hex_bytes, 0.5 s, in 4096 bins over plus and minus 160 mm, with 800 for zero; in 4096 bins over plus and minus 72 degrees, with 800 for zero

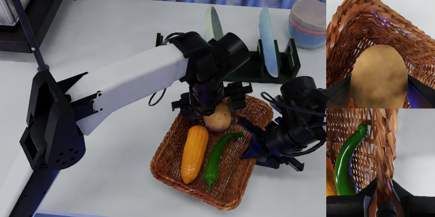R 176 634 338, -48 87 9, 78 47 -42, 9. L 117 605 441, 27 94 21, 96 -28 4, 60. Camera 711, -1 80 60, 100 1 0

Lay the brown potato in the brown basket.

800800800802800804FFF7F07E98807F68037FFC55
